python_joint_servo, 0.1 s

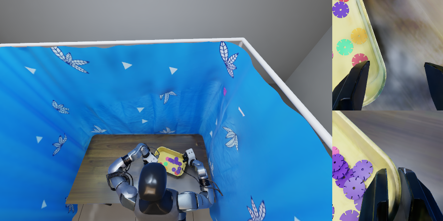R joints -22 -38 -3 -16 37 59 25, 310 -161 56, 62 46 -64, 45 -87 -20, 11. L joints -74 57 -56 -9 -18 15 -90, 217 62 115, -36 -37 -86, -75 66 3, 55. Camera -82 -58 1075, 64 4 -77, 4 -100 -2
right.servo_j([-0.381, -0.667, -0.061, -0.271, 0.641, 1.030, 0.437])
right.gripper.move(0.011)
left.servo_j([-1.300, 0.998, -0.971, -0.153, -0.307, 0.259, -1.566])
left.gripper.move(0.055)

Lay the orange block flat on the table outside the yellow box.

right.servo_j([-0.386, -0.659, -0.050, -0.270, 0.632, 1.032, 0.420])
right.gripper.move(0.000)
left.servo_j([-1.387, 0.889, -1.032, -0.064, -0.233, 0.181, -1.606])
left.gripper.move(0.049)
